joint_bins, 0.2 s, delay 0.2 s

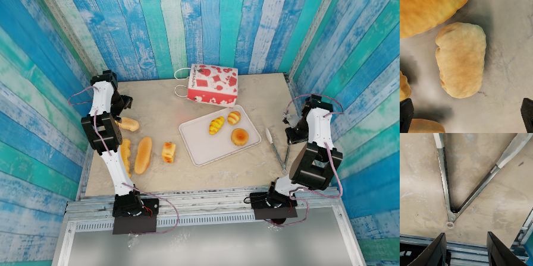R joints -25 84 69 -76 0 -37, 219 -404 136, -1 0 -100, 22 -98 -1, 34. L joints 10 127 118 -79 0 -57, 435 376 115, 5 1 -100, 92 -40 4, 90. Camera -190 11 980, 49 -1 -87, -5 -100 -2

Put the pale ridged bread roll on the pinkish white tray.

128 128 128 128 128 128 95 128 129 129 127 128 127 255
